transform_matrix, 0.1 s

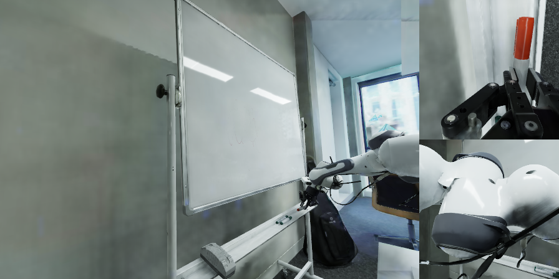R 535 -623 64, 49 -3 -87, -87 12 -49, 18. Camera 118 689 439, 70 -71 8, -71 -70 -3
matrix: -0.120 -0.865 0.486 0.535 -0.992 0.118 -0.035 -0.623 -0.027 -0.487 -0.873 0.064; gripper: 0.018

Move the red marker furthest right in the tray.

matrix: -0.058 -0.868 0.494 0.551 -0.998 0.051 -0.028 -0.624 -0.001 -0.495 -0.869 0.046; gripper: 0.000
